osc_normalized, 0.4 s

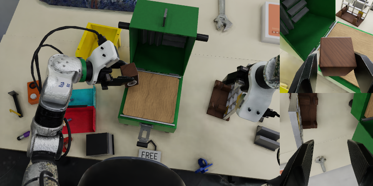R 344 -214 193, 28 19 -94, 15 96 24, 42. L 359 58 174, 35 -80 -49, -91 -41 3, 40. Camera 81 -3 683, 40 4 -92, 11 -99 0

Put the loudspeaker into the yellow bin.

[0.000, 0.000, 0.000, 0.000, 0.000, 0.000, 0.02, 0.286, 0.467, -0.027, -0.028, -0.043, 0.692, 0.28]
